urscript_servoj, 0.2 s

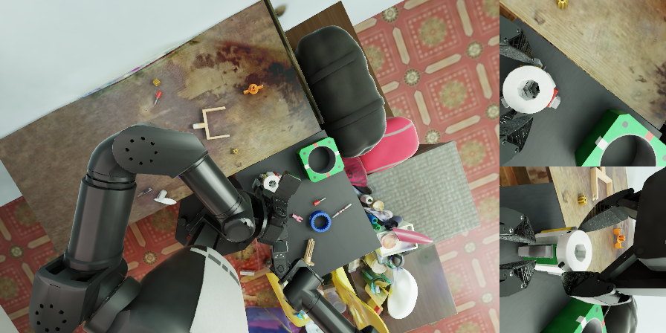R joints 106 -123 -51 -133 -59 -8 -42, 328 -16 42, 61 61 -50, 71 -71 0, 22. L joints -98 25 -115 -127 162 -34 76, 362 19 80, 27 8 -96, 26 -96 0, 72. Camera 416 173 819, -8 -7 -99, 66 -75 0
servoj([1.8495, -2.1505, -0.8851, -2.3175, -1.0292, -0.1403, -0.7267]) # right
rq_move(193) # right
servoj([-1.7097, 0.4334, -2.0018, -2.2248, 2.8280, -0.5950, 1.3288]) # left
rq_move(57) # left

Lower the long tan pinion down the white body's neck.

servoj([1.8430, -2.1188, -0.8741, -2.3454, -1.0143, -0.1316, -0.7229]) # right
rq_move(191) # right
servoj([-1.7249, 0.4375, -1.9883, -2.2425, 2.8405, -0.5999, 1.3411]) # left
rq_move(58) # left
